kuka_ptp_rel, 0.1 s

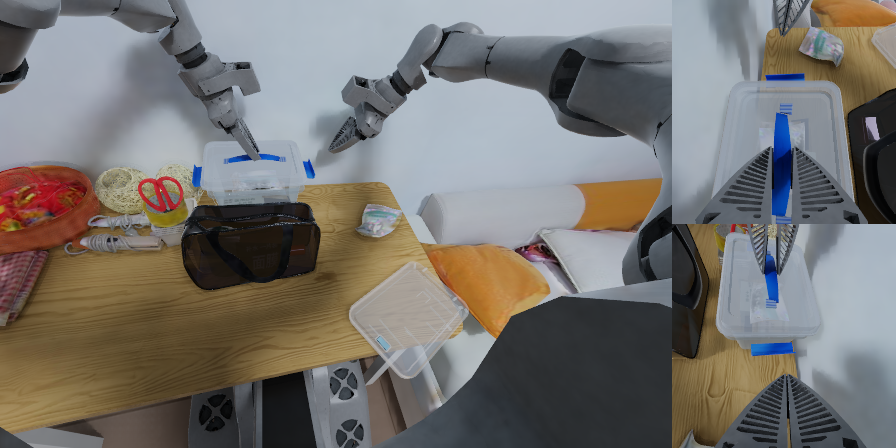R joints 24 -46 -108 -62 39 -3 58, 545 -189 205, 25 47 -85, 97 -7 25, 0. L joints -28 5 136 -29 -71 11 -68, 533 29 204, 7 -39 -92, -100 -6 -5, 23. Base. Head -15 49. Camera -115 9 633, 64 -24 -73, -21 -97 14

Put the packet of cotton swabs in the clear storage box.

L: PTP_REL {A1 0.27, A2 -0.15, A3 0.00, A4 0.36, A5 0.03, A6 -0.10, A7 0.00}
L: GRIP(19.2)
